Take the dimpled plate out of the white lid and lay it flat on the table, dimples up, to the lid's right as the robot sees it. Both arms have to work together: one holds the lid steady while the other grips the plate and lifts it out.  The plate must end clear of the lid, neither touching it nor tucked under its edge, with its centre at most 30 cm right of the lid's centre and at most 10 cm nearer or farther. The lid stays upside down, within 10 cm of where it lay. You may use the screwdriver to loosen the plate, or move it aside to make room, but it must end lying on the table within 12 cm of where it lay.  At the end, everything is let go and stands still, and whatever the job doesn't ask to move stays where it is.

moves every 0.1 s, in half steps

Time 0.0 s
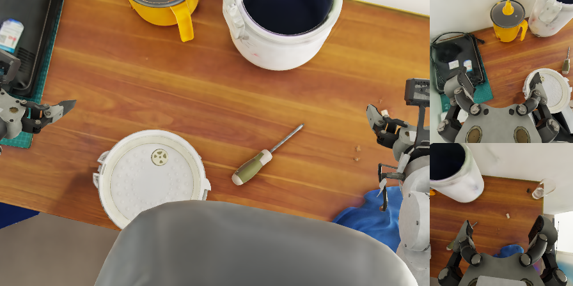C579 R579710305506561579600500493121e565702184 L430703314538557573588502453121e413690194

L528510500498502500490
L557522501498504502490
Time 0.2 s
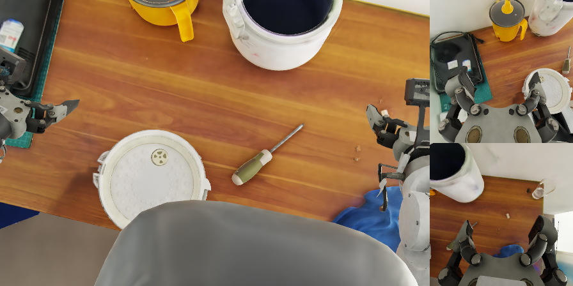C579 R579710305506561579600500493121e565702184 L433704314537558572588502453115e414691194

L575524500498506500493
L551514500
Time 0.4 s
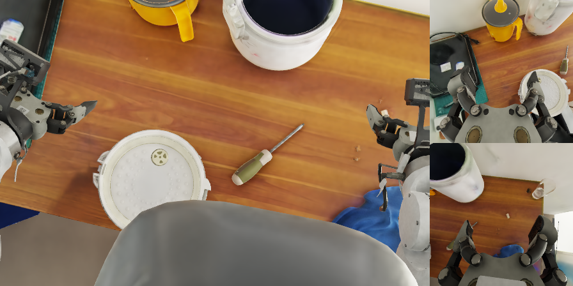C579 R579710305506561579600500493121e565702184 L439707314539559571587502451111e417692194

L550514498498506500489
L560520497498506502490
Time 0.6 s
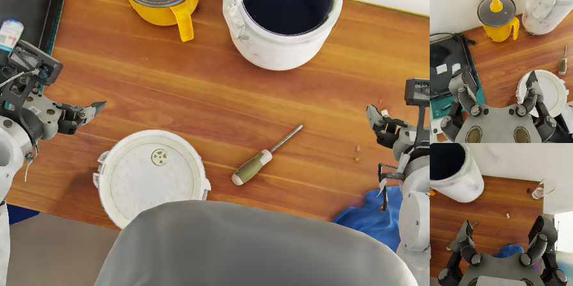C579 R579710305506561579600500493121e565702184 L444708314539560570586503450105e418692194

L574522496498506500493
L550514496
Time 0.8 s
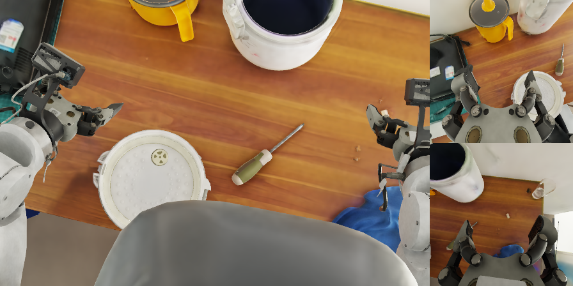C579 R579710305506561579600500493121e565702184 L449710314540560569586503448102e420693194

L550514494498506500489
L560522493496506503490
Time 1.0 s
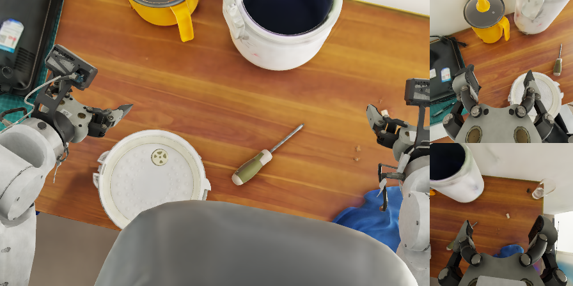C579 R579710305506561579600500493121e565702184 L455712313540561568585503447095e422693195

L573524489496508501493
L549516492
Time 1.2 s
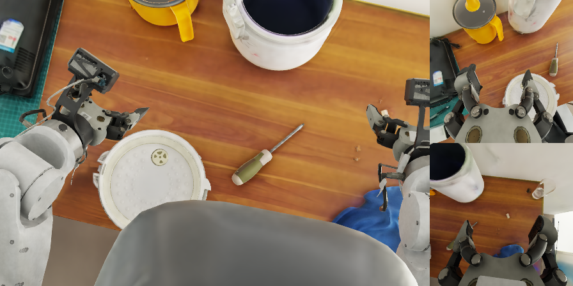C579 R579710305506561579600500493121e565702184 L461714312542562566583503444092e423693195

L547516491498504500489
L559522487496504503489
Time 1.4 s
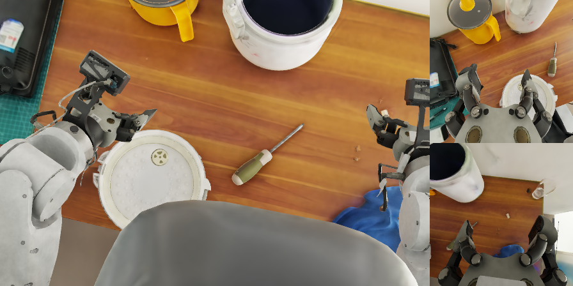C579 R579710305506561579600500493121e565702184 L466716311542563565583503444085e425694195

L574524480496508501493
L549514488498506500500
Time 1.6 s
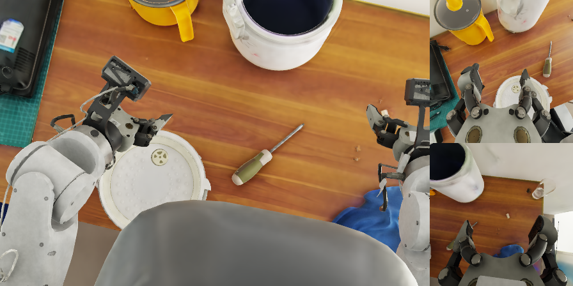C579 R579710305506561579600500493121e565702184 L472718309543564564581503442081e426694195

L547516487498506500490
L558520481496506503490
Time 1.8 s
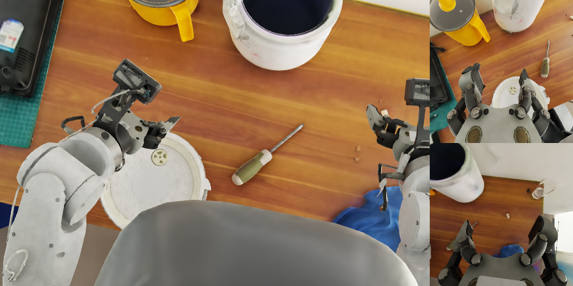C579 R579710305506561579600500493121e565702184 L477720308544565562580503440075e428694195

L571524475494508501493
L548516484496506501500
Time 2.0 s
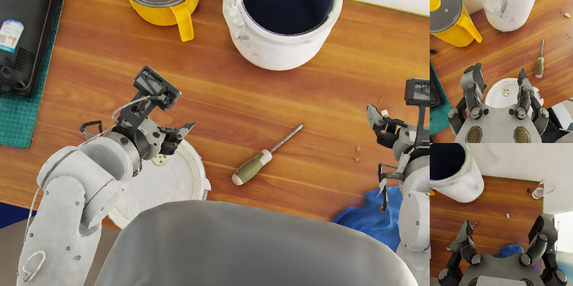C579 R579710305506561579600500493121e565702184 L483722306545566560578503438072e429694195

L544516481498506500489
L555522475496508503489
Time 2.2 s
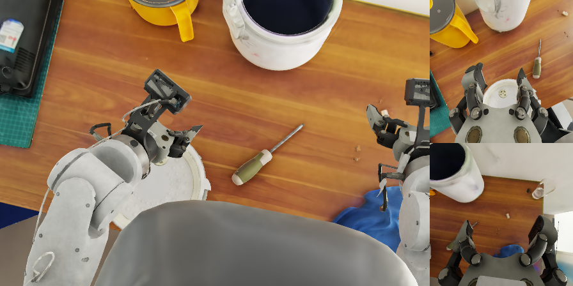C579 R579710305506561579600500493121e565702184 L487724304546567559577503436065e430694195

L568526467494510503493
L545516479496506503500
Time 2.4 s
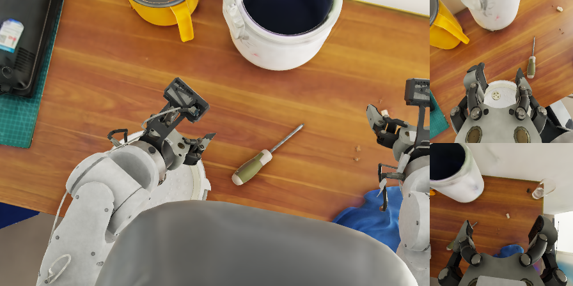C579 R579710305506561579600500493121e565702184 L493726301547568556575503434061e432694195

L543516477496506501500
L550524470496508503500
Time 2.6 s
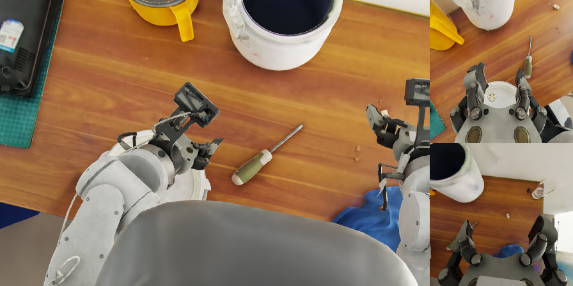C579 R579710305506561579600500493121e565702184 L497728299547569555574503433061e433694195

L563528462494510503500
L543518475496508503500
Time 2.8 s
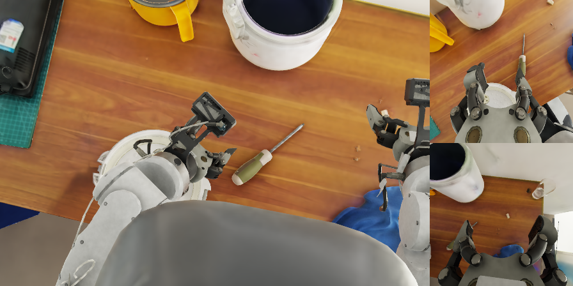C579 R579710305506561579600500493121e565702184 L503730295548570552571502430061e434694194

L540518473496508503500
L545528467495510505500
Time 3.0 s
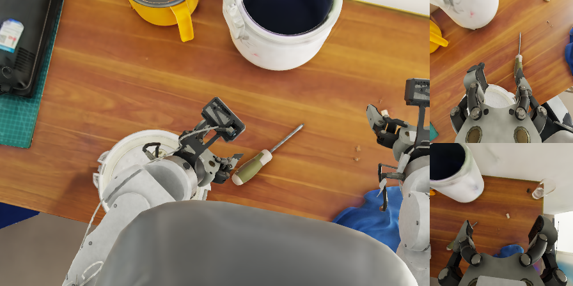C579 R579710305506561579600500493121e565702184 L506732293549572550569502428061e435695195

L553532461492512503500
L536522474494510503500
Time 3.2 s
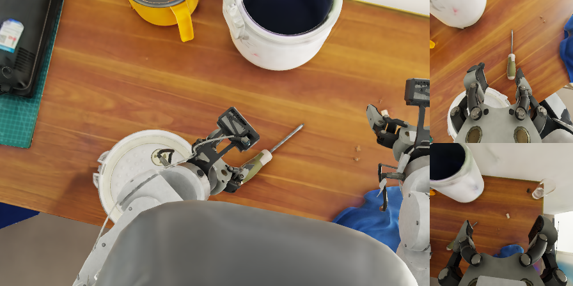C579 R579710305506561579600500493121e565702184 L511735289550573546566501425061e436695195

L526522482494510503500
L520526487495510505500
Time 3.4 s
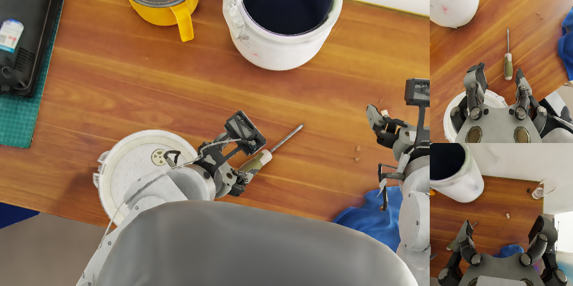C579 R579710305506561579600500493121e565702184 L513738288551575543564501423061e437695196

L518528487497510505500
L517522489496508503500
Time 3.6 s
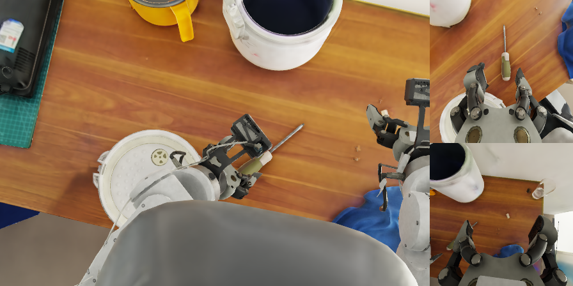C579 R579710305506561579600500493121e565702184 L515740287551576541562501421061e437695197

L513518490496506503500
L511514492498506502500
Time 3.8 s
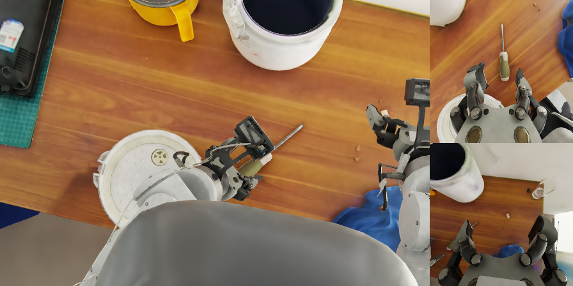C579 R579710305506561579600500493121e565702184 L516742285551577538560500420061e437696198

L509512495
L507510495498504500500
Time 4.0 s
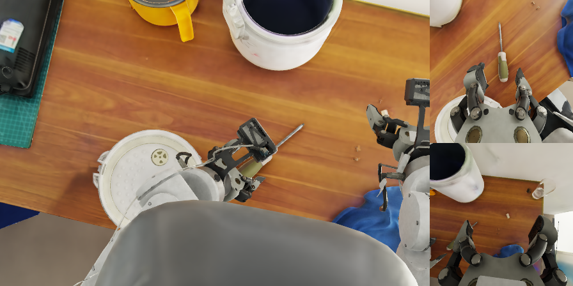C579 R579710305506561579600500493121e565702184 L517743285551577538559500419061e438696198

L505510495
L507510495498504502500
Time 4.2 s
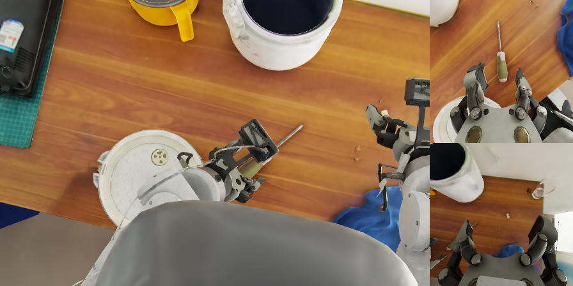C579 R579710305506561579600500492121e565702184 L517744284551578536558500419061e438696199

L507510495
L506504497
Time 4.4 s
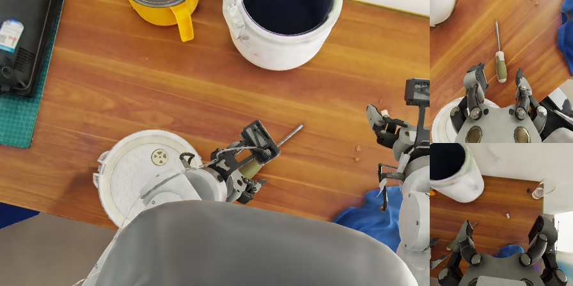C579 R579710305506561579600500492121e565702184 L518745284551578536557500418061e438696199

hold
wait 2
L503520504498502500492
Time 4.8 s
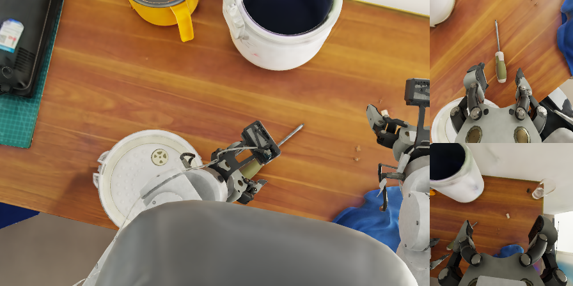C579 R579710305506561579600500492121e565702184 L518745284551578535557500418060e438696199

L503536506498502500492
L501540506500500500495
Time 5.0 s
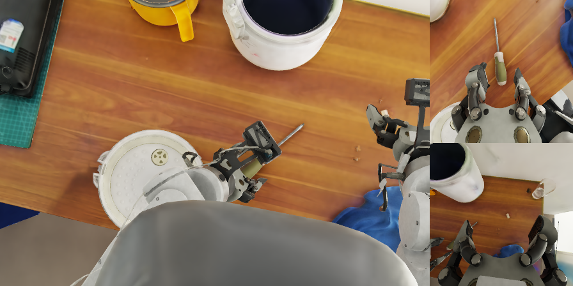C579 R579710305506561579600500492121e565702184 L519749285552578535556499417055e438696201

L501532504
L498528502
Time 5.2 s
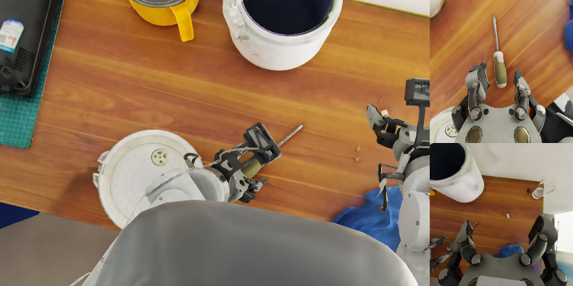C579 R579710305506561579600500492121e565702184 L519752285552578535556499417054e438697201

L499522504
L499518504
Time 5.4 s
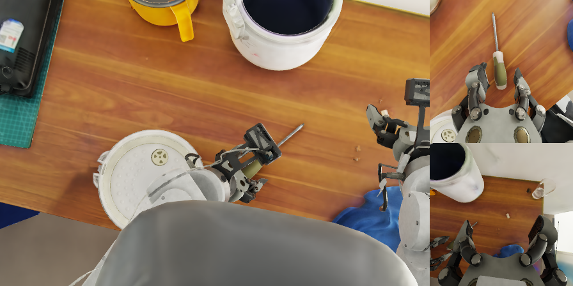C579 R579710305506561579600500492121e565702184 L520754285552578535556499417054e438697202

L499514504
L499512504
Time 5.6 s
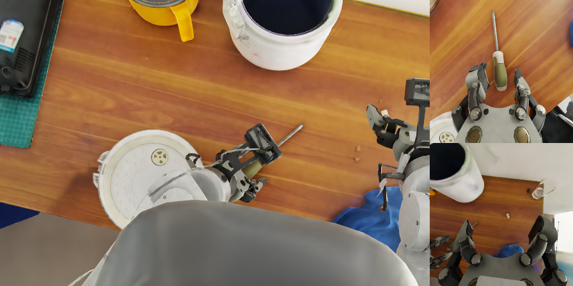C579 R579710305506561579600500492121e565702184 L520755285552578535556499417054e438697202

L501512504
L501512504500500502492
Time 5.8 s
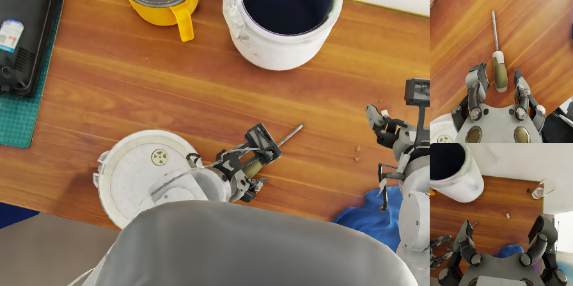C579 R579710305506561579600500492121e565702184 L520756285552578535556500417053e438697203

L501510504500500500492
L501504504500498500460
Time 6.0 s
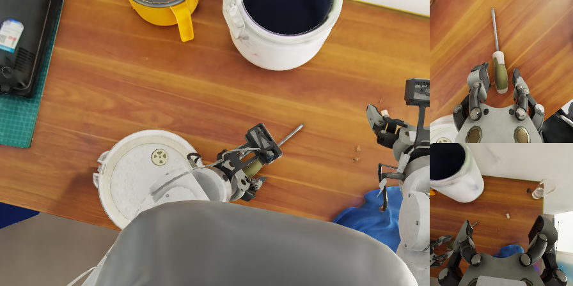C579 R579710305506561579600500492121e565702184 L520757286552578535556500417042e438697203

L498502502500498500460
L498500500500500500465
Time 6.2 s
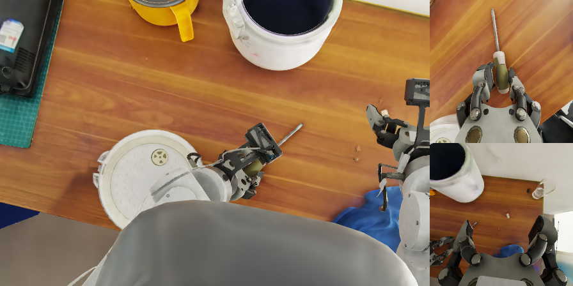C579 R579710305506561579600500492121e565702184 L520757286552578535557500418028e439697203

L500502500500500500472
L498502500500500500472
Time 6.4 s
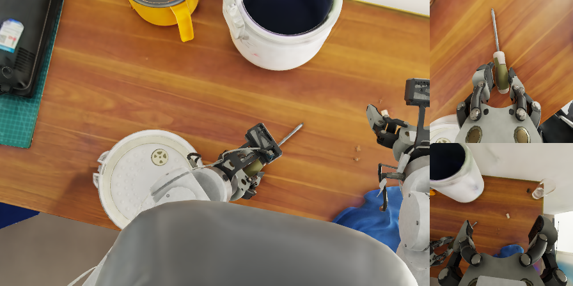C579 R579710305506561579600500492121e565702184 L520757286552578535557500418028e439697203

L498500500500500500472
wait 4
L494484515
L490468530
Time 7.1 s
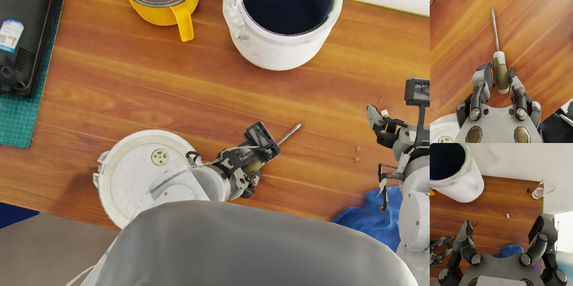C579 R579710305506561579600500492121e565702184 L519756287551579534556499417028e439697204

L490466550
L489478558
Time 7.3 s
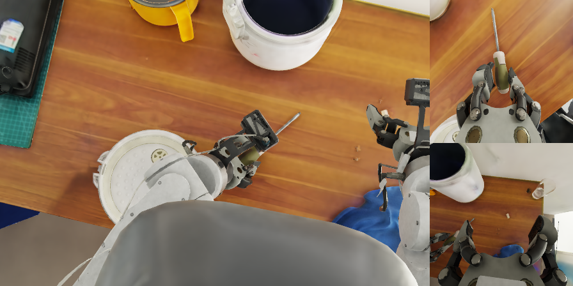C579 R579710305506561579600500492121e565702184 L518753292552578535556500417028e439698207

L487492557
L487500549
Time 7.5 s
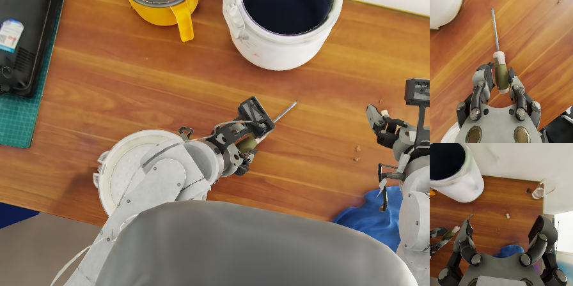C579 R579710305506561579600500492121e565702184 L516752297552578535557500418028e440698210

L490502538
L492508528
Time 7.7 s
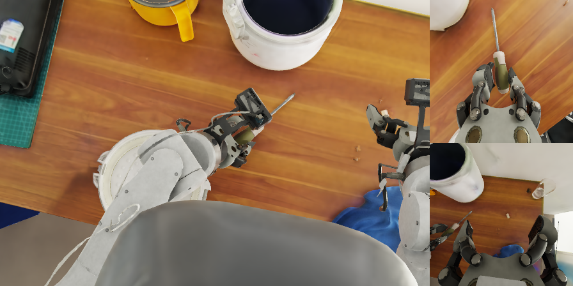C579 R579710305506561579600500492121e565702184 L515753301552578535557500418028e440699213

L495512521
L498512514
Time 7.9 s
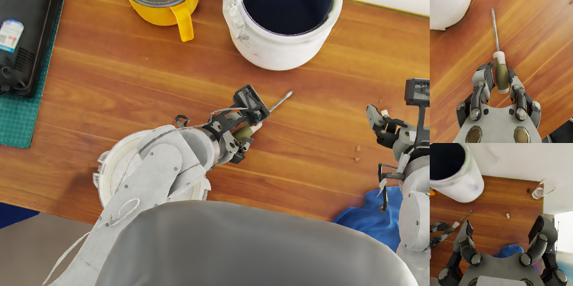C579 R579710305506561579600500492121e565702184 L514754303551578535557500418028e440699214

L498508512
L500508510
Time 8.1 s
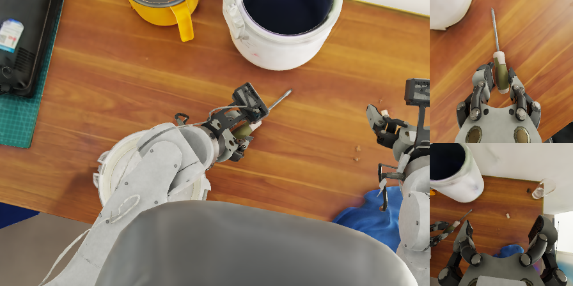C579 R579710305506561579600500492121e565702184 L514755304551578535557500418028e440699215

L500508510
L500506510
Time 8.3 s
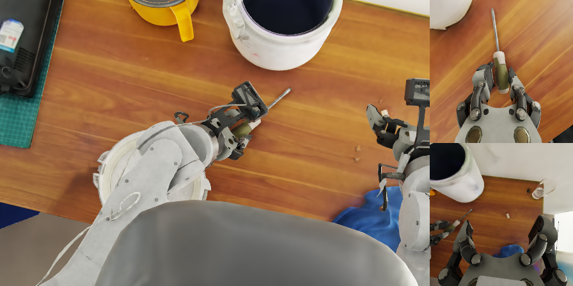C579 R579710305506561579600500492121e565702184 L514756304551578535557500418028e440699216

L499506506
L501506504
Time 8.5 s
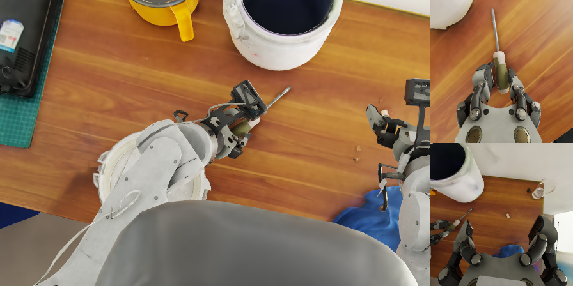C579 R579710305506561579600500492121e565702184 L514756305551578535557500418028e440699217

L502504500
hold
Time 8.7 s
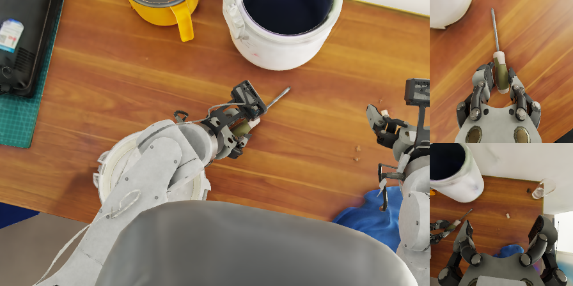C579 R579710305506561579600500492121e565702184 L514757305552578535557500418028e440699217

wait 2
L502500502500500500522
L502500500500500500522
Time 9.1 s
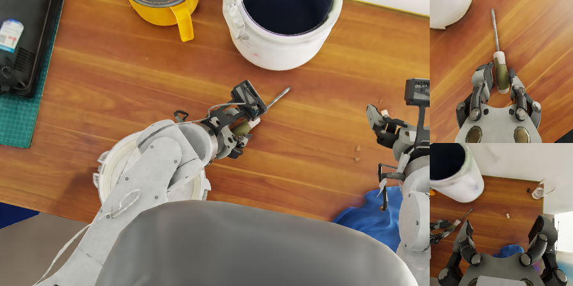C579 R579710305506561579600500492121e565702184 L514757305552578535557500418037e440699217

L502500500500500500519
L502500500500500500505
